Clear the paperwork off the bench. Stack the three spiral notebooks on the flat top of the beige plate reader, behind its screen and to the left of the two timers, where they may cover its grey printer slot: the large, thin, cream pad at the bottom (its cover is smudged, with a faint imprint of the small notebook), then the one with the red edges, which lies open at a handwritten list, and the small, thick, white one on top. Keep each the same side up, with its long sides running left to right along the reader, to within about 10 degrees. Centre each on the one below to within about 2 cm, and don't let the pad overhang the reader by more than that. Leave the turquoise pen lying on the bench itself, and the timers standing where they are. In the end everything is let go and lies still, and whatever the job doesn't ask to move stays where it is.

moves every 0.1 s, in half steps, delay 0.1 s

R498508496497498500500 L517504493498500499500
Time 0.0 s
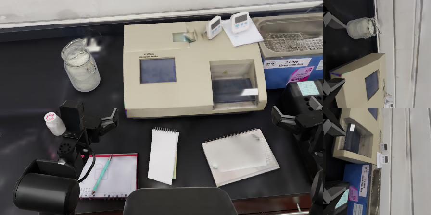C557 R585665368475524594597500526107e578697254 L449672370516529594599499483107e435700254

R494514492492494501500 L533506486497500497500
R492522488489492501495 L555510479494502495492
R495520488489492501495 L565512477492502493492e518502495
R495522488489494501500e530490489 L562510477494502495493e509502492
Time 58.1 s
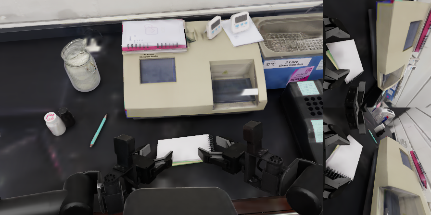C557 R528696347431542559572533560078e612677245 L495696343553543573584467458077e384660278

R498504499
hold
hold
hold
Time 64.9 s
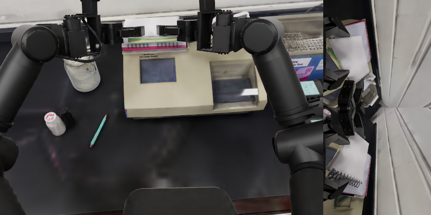C557 R500643420437548562578538550080e573641322 L475643419558549565581464454078e406632315

R482516548 L511514552
R480516541 L512516545
R482518524 L513518527
R484520510 L515518513
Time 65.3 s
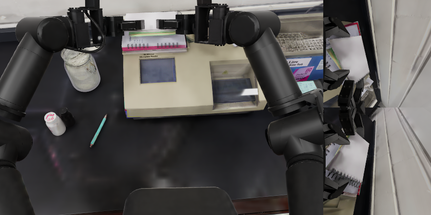C557 R499648430438548561578538549080e569635324 L475648429558550564581464454078e412630319

R484520500 L514518502
R486524495e506504500 L517522496
R490512494e511498499 L511512494
R500502494 L505500494
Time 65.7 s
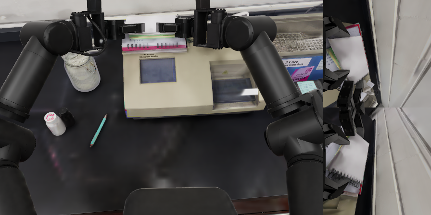C557 R499653431437548561578539549080e569635324 L474653430558550564581464454078e413631319

R502492494 L498490496
R505492497 L494490498
R510490498 L489488498
R516488500 L484486500
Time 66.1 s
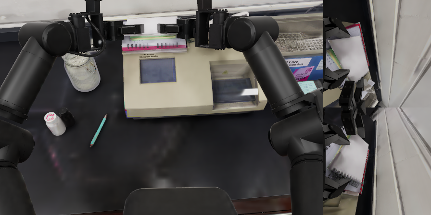C557 R501652430436548561577539550078e571634324 L473652429560549563580463453077e412631319

R511472496 L487472497
R508458494 L491460495
R504444483 L495446485
R504440474 L497440473
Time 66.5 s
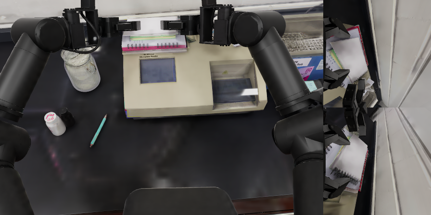C557 R503646428437548560577539550078e572633324 L471646427560549563580463453077e411629318

R502460483 L499458480e493500496
R501484496 L500482494e502506501
L506498500
L504500498
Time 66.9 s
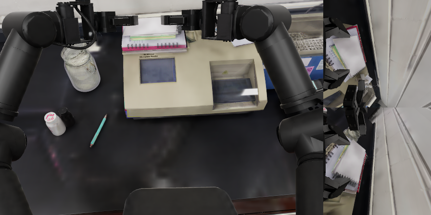C557 R503641426436548560577539551078e574632324 L471641425560549564580463453077e410628317

hold
hold
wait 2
R500490484500500500514 L500490484498500499514
R501480469500500500514 L501482469498500499514
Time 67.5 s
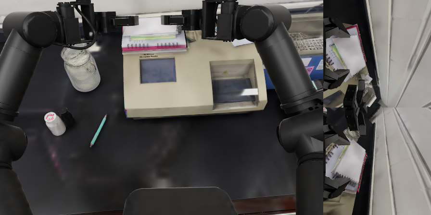C557 R503641425437548561577539550081e575633323 L472640424560549563580463453080e408629317

R502472452500500500525 L497472452500500500526
R506470439500500500518 L497470439500500500519
R504476450502498501512 L497476452503500500512
R507482458 L491482458
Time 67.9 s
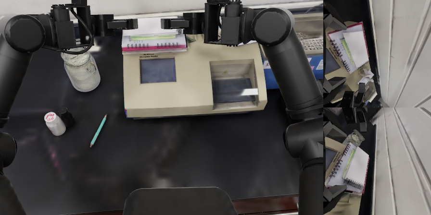C557 R504635414436548561577539551106e580637322 L471635414560549564580463453106e403630313

R510484458 L490484457
R512484462 L489482461
R509488468 L491488468
R507490474 L493490475
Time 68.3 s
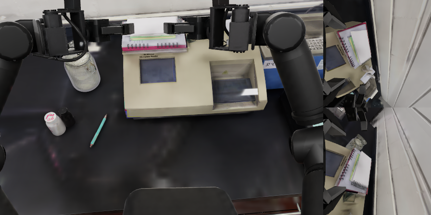C557 R506632407436548560577539551107e583640320 L470632406560549564580463453106e398631309

R503494487 L493496486
R504496490 L496496489
R503496487 L496496486e497508497
R503494487 L495494488e497508497
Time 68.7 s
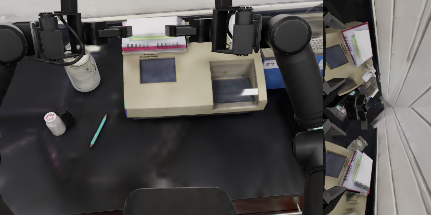C557 R507631404436548560577539551107e585642319 L469631403560549564580463453106e396632307

R503494487 L498494487
R503496487 L498494487
R503496487 L495494488
R502496491 L495496490
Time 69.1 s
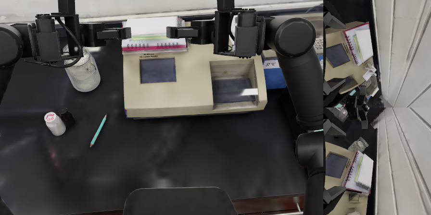C557 R507630401436548560577539551107e586642318 L468630400560549564580463453106e395633307

L497498497
hold
hold
hold
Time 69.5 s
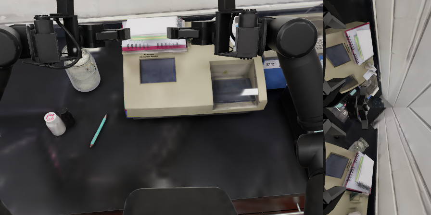C557 R507630400436548560577539551107e586643318 L468629399560549564580463453106e395633306

hold
hold
hold
hold
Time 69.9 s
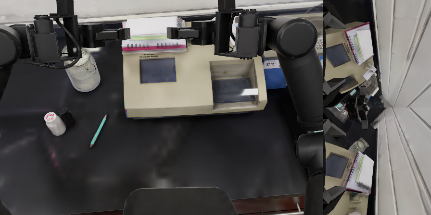C557 R507630400436548560577539551107e586643318 L468629399560549564580463453106e395633306

hold
hold
hold
hold
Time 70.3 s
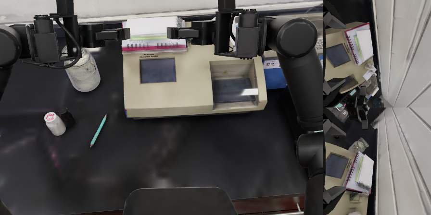C557 R507630400436548560577539551107e586643318 L468629400560549564580463453106e395633306

hold
hold
hold
hold
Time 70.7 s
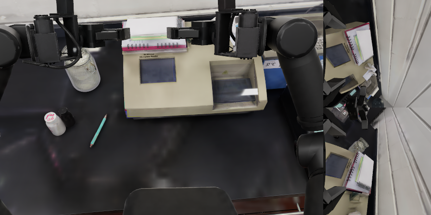C557 R507630400436548560577539551107e586643318 L468629400560549564580463453106e395633306

done
